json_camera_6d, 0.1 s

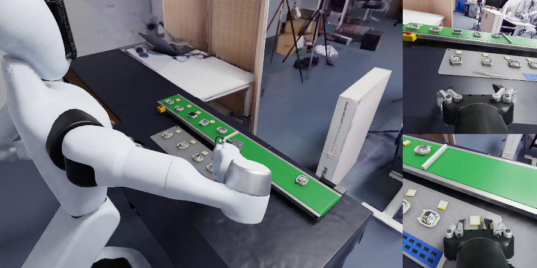R 154 187 1180, 25 37 89, 89 26 -36, 48. L -258 63 1325, 73 18 66, 59 32 -74, 90. Camera 854, 1 -82 -58
{"right": {"position": [0.154, 0.187, 1.180], "rotation": [0.371, -0.890, 0.267, 0.893, 0.263, -0.365], "gripper": 0.048}, "left": {"position": [-0.258, 0.063, 1.325], "rotation": [0.341, -0.931, -0.127, 0.589, 0.317, -0.743], "gripper": 0.090}}

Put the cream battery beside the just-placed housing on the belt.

{"right": {"position": [0.155, 0.190, 1.185], "rotation": [0.372, -0.889, 0.267, 0.893, 0.264, -0.363], "gripper": 0.036}, "left": {"position": [-0.258, 0.063, 1.325], "rotation": [0.341, -0.931, -0.127, 0.589, 0.317, -0.743], "gripper": 0.090}}
